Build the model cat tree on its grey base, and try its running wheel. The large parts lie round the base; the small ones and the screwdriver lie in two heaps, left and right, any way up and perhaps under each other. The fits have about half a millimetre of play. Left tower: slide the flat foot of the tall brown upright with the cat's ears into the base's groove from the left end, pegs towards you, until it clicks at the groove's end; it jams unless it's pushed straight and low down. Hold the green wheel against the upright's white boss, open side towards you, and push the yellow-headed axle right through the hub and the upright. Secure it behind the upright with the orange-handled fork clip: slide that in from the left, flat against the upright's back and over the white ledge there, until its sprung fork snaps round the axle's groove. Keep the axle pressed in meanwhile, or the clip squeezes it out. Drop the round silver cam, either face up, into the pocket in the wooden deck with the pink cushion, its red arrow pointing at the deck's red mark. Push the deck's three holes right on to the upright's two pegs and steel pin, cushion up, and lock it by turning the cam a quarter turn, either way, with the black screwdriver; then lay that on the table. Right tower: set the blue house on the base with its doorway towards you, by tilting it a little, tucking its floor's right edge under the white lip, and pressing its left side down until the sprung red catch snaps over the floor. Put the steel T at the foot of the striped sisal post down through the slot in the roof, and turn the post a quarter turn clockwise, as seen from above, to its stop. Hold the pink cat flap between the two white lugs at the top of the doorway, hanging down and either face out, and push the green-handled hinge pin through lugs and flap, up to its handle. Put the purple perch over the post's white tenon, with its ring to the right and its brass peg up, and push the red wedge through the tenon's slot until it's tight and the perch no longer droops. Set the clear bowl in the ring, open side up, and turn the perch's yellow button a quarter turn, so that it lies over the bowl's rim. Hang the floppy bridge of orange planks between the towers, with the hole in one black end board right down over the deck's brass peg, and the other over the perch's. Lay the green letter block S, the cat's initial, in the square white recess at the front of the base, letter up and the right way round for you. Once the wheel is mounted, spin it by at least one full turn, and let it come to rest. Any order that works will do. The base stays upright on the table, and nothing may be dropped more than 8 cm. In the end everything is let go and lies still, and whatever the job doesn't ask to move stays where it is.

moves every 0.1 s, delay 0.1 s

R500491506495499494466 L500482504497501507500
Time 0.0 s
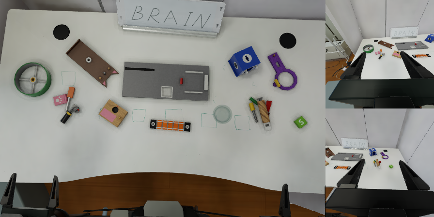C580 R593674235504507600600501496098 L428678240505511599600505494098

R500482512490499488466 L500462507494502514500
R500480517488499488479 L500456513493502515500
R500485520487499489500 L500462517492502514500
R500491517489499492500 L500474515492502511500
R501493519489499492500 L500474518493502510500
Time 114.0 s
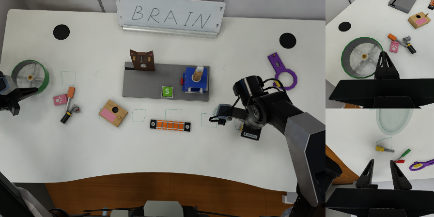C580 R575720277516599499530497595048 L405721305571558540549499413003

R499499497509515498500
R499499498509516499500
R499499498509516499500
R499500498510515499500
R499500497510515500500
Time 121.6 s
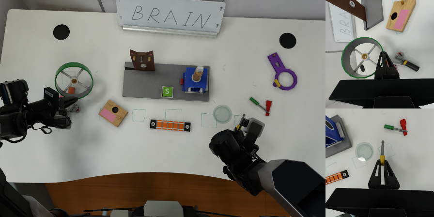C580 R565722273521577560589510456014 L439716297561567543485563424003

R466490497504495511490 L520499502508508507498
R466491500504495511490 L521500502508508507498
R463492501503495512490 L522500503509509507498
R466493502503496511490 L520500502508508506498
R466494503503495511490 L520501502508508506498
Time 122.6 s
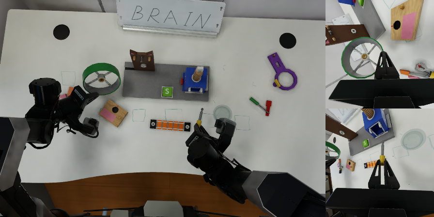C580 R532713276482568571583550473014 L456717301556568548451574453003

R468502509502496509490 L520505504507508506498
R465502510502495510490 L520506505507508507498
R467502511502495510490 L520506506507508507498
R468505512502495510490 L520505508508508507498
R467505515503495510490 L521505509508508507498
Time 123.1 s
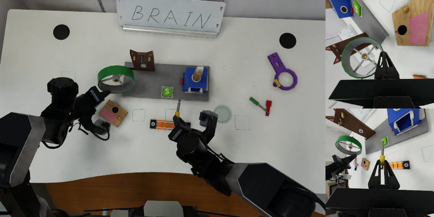C580 R515711282465559573573566483014 L465719303554568550437572471003

R468506515503496509490 L521505508507508506498
R469508516502496509490 L521506509508508506498
R469509518502496509490 L520507511508508507498
R473509518502496508490 L519507510507507506498
R483509511501498504490 L513506506504504504498
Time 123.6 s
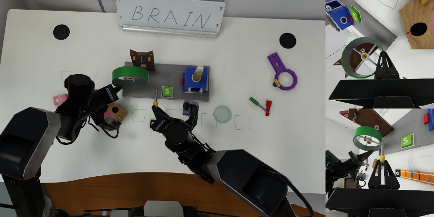C580 R499711290449546573561579492014 L473720308553566553426567490003

R487510510500498503490 L511506506503504503498
R487508511500498503490 L511505508504504503498
R489507513501499503490 L510505508504503503498
R491507510500499503490 L509505506503503503498
R493507507500498502490 L508504505502503502498
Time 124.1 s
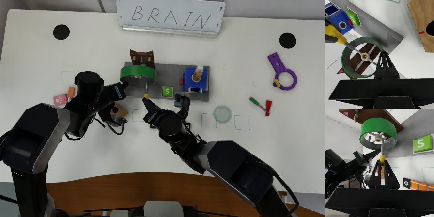C580 R493712296445541572556583496014 L478722311553566554422563499003

R494506506500499502490 L507503504
R495505506 L506504503501502501498
R494505505500499501490 L506504503502502502498
R495505505501499501490 L506503503502502502498
R496506504500499501490 L506502503
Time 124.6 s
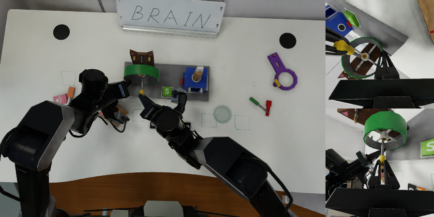C580 R490713299442538572553585497014 L480724313553566554421561503003

R498506502 L504501502
R499504501 L502502500
R500503500 L502502499
R500503500 L502501500
R500503500
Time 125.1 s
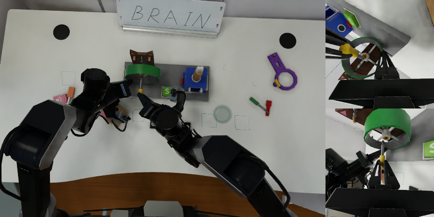C580 R489714300442538572552585498014 L481724314553566554420560505003

R500503500
R500502500
hold
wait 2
R501501503 L499500502
R502502506 L498499504501500501498
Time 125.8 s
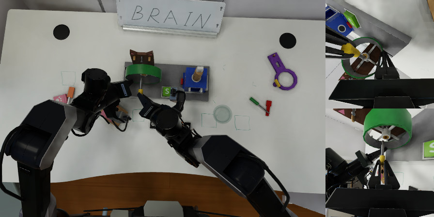C580 R489714300441538572552585497014 L481724314553565554420560505003

R502502506 L498499504
R502502505 L497499504501499500498
R501501505 L497499505
R501501505 L497499504
R501500503 L498500503
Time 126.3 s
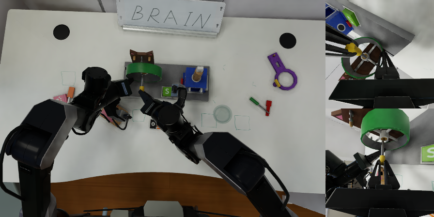C580 R490715303442538572552586497014 L481723315553565555420560506003

L497500501
L498500501
L498500501
L498500501
L498500500
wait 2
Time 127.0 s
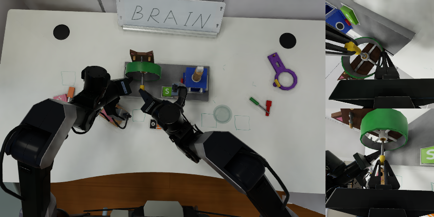C580 R490715303442538572552585497014 L481723316552565555420560506003

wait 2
R500499500501501500490 L499500501501499500498
R499498500 L498499502
L498498502
hold
R500500502
R501500504
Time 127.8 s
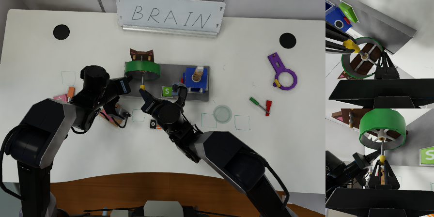C580 R490715304442538572552585497014 L480723317552564556420560506003

R500500505
R500501505
R500501506
R500501507
R500501505
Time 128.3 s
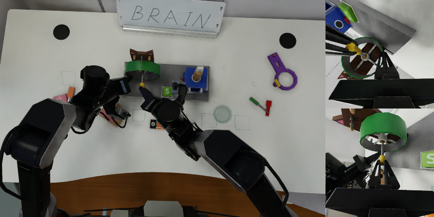C580 R490715306442537573552585498014 L480723317552564556420560506003

R501501503
hold
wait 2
R500501504
R500501507
R500501507
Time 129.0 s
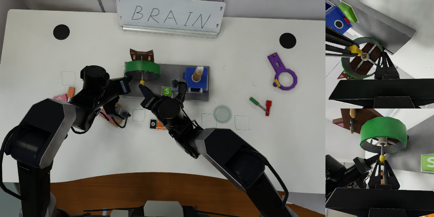C580 R490714307442537573552585498014 L480723317552564556420560506003

R500501507499501500490
R500500507
R500500507
R500501505
R500500503
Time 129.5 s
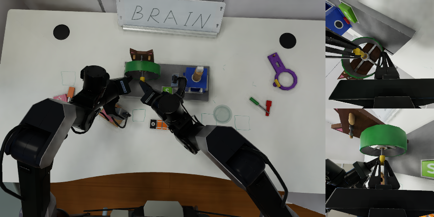C580 R490715310443538572553585497014 L480723316552564556420560506003

R501501503
hold
hold
R501501504
R501500507
R501500508
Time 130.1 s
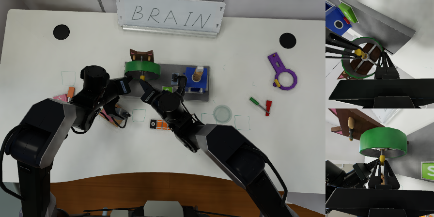C580 R490715312443538573552585497014 L480723316552564556420560506003

R500500508
R500500508
R500499508
R500499505
R500499502
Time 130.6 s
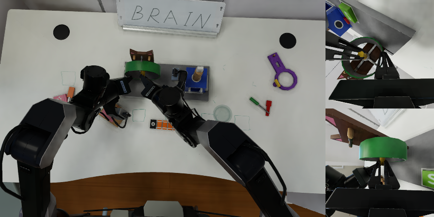C580 R490715315443538573552585496014 L480723316552564556420560506003

hold
hold
R500500501500499500514 L500500500500500501514
R500500501500499500510 L500500500500500501514
R500500500500500500507 L501501499499500500510
R499500498 L500502499
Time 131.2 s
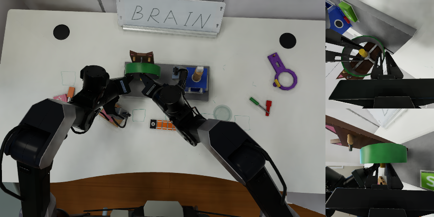C580 R491715316443538573552585496024 L480722317552564557420560506015

R499500498 L500502499
L501502499
L501502499
R507497490 L496496494
R515494481 L491490489
R512494485 L489484487
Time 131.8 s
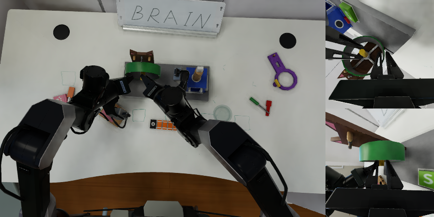C580 R493715314443538572552585496024 L480722316552564556420560505015

R504493494 L487481488
R499495499 L487487485499494495538
R499497500 L487494481496487491538
R499498500 L487500481494485490524
L487501484494486490505
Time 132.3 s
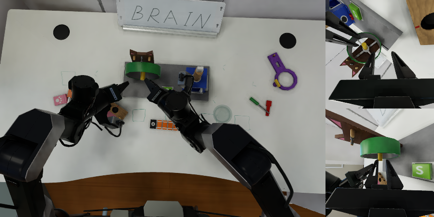C580 R495714311443539572552585496024 L474718308550563559425566493050

L487500487494485490500
L486501489494485490500
L487501490494485489500
L486502491494485490500
L486502491494485490500
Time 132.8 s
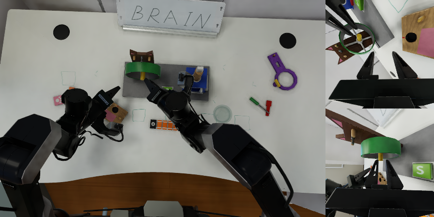C580 R495714311443538573552585496024 L468719303546562564444576466053

L486502492494485490500
L486502493494485490500
L486502494494484489500
L486501494494484490500
L486502494494485490500
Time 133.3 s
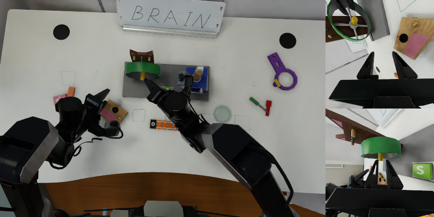C580 R495714311443538573552585496024 L461720300539562568471578445053

L487502495494485490500
L486502496494485490500
L487501497494485490500
L486501498494485489500
L486501498494485489500
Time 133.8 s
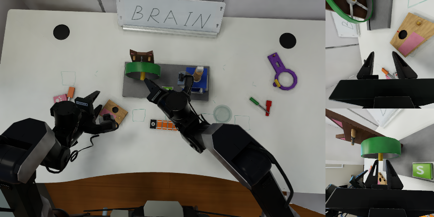C580 R495714311443538573552585496024 L455721298532564570502573431053

L486502498494485490500
L486501499494485490500
L486502498494484490500
L486501500494484490500
L487501500494485490500
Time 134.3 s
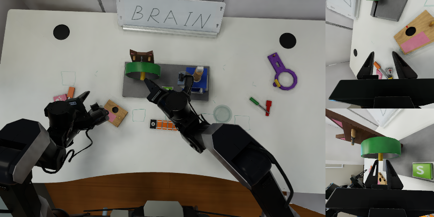C580 R495714311443538573552585496024 L449722297525567570535561429053

L486501502494485490500
L486500503494485490500
L486500504494484489500
L486499505495484489500
L486499506495485490500
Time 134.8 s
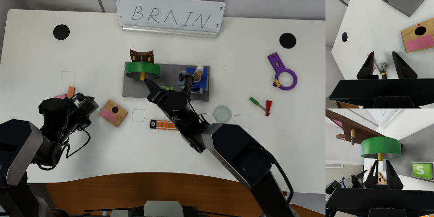C580 R495714311443538573552585496024 L443724297519573566564542435053

L487500506494485490500
L487500507494485489500
L487500508495485489500
L486500508495485490500
L487500509494485490500
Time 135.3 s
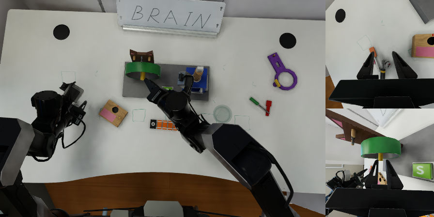C580 R495714311443538573552585496024 L437725300515577562585521452053

L487500510494485489500
L489500511496487490500
L491501508497491494500
L494501506497494496500
L495502506497494496500
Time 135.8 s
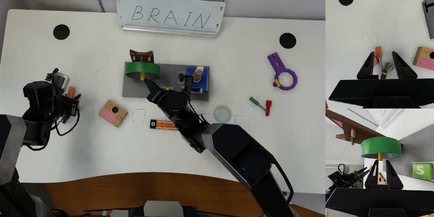C580 R495714311443538573552585496024 L432725304514580558596505471053

L495502507498494496500
L495502507498495496500
L495502507497495495500
L496502506498495496500
L497501503499497498500
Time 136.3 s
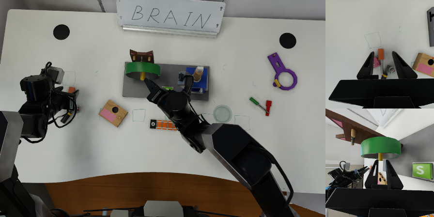C580 R495714311443538573552585496024 L430725307514582556598497480053

L499502500
hold
hold
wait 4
L500510501496499503481
L500520501491498507481
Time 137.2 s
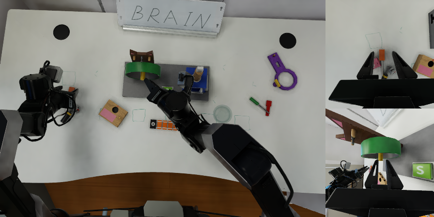C580 R495714311443538573552585496024 L429726307513583555598496482049

L501523501492499505490
L505520501496500501500
L502512499
L501506499
hold
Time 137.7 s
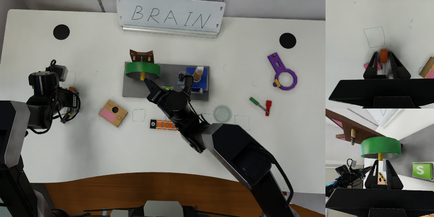C580 R495714311443538573552585496024 L429733307508587548599499485035

hold
L501500500500501501466
L501500500500501501466
L501500500500500501480
L501500500500500500484
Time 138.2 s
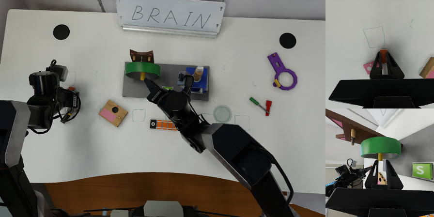C580 R495714311443538573552585496024 L429734308508587548599500485017

L501500500500501500484
L500500500500500500484
L500492501
L501484502
L501477504
L500473506
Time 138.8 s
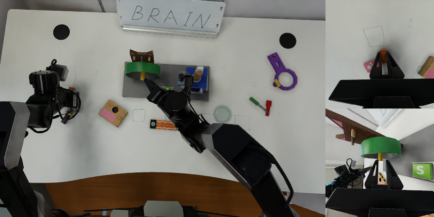C580 R495714311443538573552585496024 L429732307507588546599500485017

L500481505
L500489504
L500495501
L500497501
L500497501
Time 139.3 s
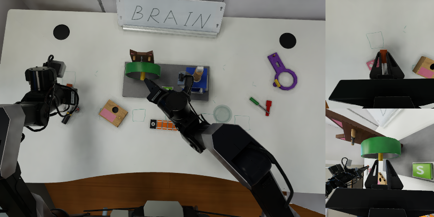C580 R495714311443538573552585496024 L429726308507588548599500485017

L500497501
L500498501
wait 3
L494500496499493501490
L489501492497485503490
L487501488496482504490
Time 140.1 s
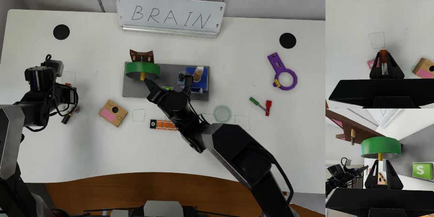C580 R495714311443538573552585496024 L428726308503588548600501493017

L489502487495483504490
L489502487495483504490
L489502488495483503490
L488501490496483503490
L487500491496483504490
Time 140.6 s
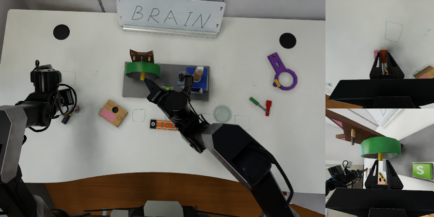C580 R495714311443538573552585496024 L421727302482591538596508525017

L488501490496482504490
L488503489495482504490
L488504488494483504490
L488505488494483504490
L488504489495483503490
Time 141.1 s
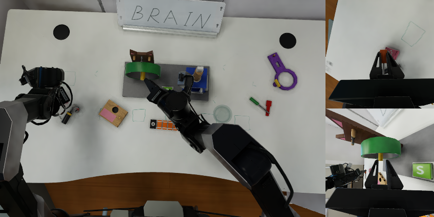C580 R495714311443538573552585496024 L414726297465590524582517555017

L487505489495482503490
L486505489494482504490
L486505488494482504490
L485505488494482504490
L485505487494482504490
